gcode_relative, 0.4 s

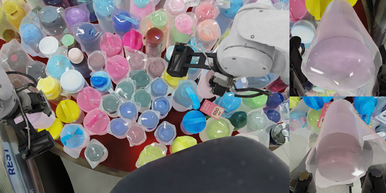R 319 -203 353, 0 0 -100, 81 -59 0, 55. L 391 255 322, 0 0 -100, -15 99 0, 85. Camera 194 21 1049, 20 -7 -98, -31 -95 0

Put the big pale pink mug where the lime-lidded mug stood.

T1 G91 G1 X0.0 Y0.0 Z0.0 A0.0 B0.0 C0.0 S14.1
T2 G91 G1 X36.1 Y37.4 Z-10.6 A0.1 B0.0 C15.7 S44.8
